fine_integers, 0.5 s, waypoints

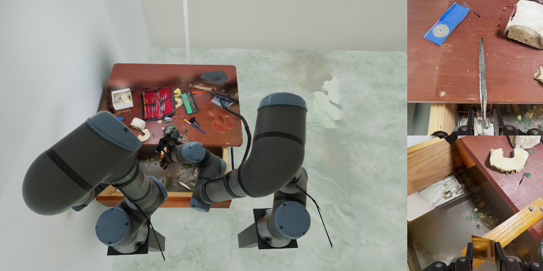R 327 172 30, 31 48 -82, 84 -54 0, 27. L 395 396 19, 47 -1 -88, -1 -100 1, 25. Camera -112 18 1021, 49 -3 -87, -4 -100 2
32716,17166,3042,-24175,-13188,-7576,2724,39457,39622,1872,30394,-178,7587,2471

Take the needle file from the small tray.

32670,17175,2563,-24196,-13200,-7558,17,39686,39654,1028,30384,-172,7559,2417
